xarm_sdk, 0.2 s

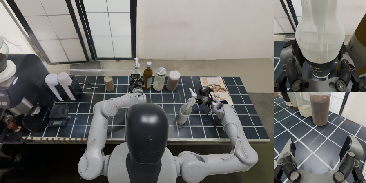R 524 -419 135, 74 63 -24, 64 -77 0, 105. L 694 29 124, 99 9 -14, 9 -100 0, 77. Camera -135 33 1117, 57 -1 -82, 0 -100 1
right.set_servo_cartesian([524.2, -419.0, 134.5, -179.5, -76.2, 39.6])
right.set_gripper_position(737)
left.set_servo_cartesian([693.9, 28.6, 123.7, 179.3, -82.0, 5.6])
left.set_gripper_position(541)

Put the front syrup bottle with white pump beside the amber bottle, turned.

right.set_servo_cartesian([524.2, -419.1, 134.3, -179.6, -76.1, 39.6])
right.set_gripper_position(739)
left.set_servo_cartesian([694.2, 29.2, 121.8, 181.8, -81.9, 2.9])
left.set_gripper_position(460)
